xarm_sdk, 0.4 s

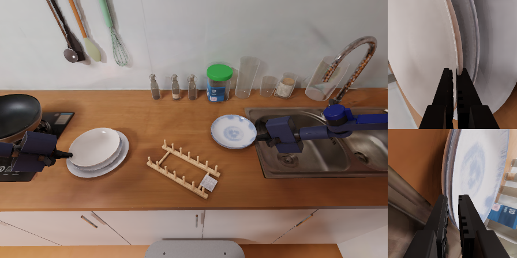R 559 -282 60, 42 65 -63, 35 52 78, 8. L 465 501 65, 37 -59 -71, -42 58 -70, 3. Base. Head 0 47. Camera 46 -2 672, 68 0 -73, 0 -100 0
right.set_servo_cartesian([559.2, -282.2, 60.0, 129.0, -0.2, 146.7])
right.set_gripper_position(79)
left.set_servo_cartesian([465.5, 500.6, 64.7, -135.7, -1.8, -146.1])
left.set_gripper_position(26)
base.move(0.0, 0.0, 0.0)
head.move(-0.1, 47.1)

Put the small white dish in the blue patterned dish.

right.set_servo_cartesian([561.8, -278.2, 55.4, 128.6, -0.5, 146.6])
left.set_servo_cartesian([464.7, 498.8, 55.8, -135.7, -1.9, -146.4])
left.set_gripper_position(0)
head.move(0.0, 47.1)
